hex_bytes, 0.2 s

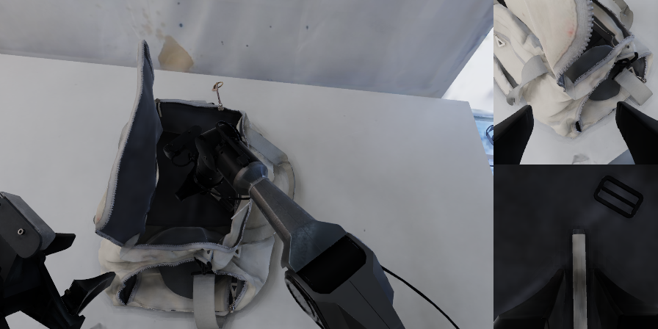R -93 610 344, -22 95 22, 71 0 71, 27. L -221 420 114, 37 79 49, 78 2 -62, 79. Camera 640, 0 84 54, 100 0 0

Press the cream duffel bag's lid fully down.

8337FC6DB80C8697F6B72800800800800800800331
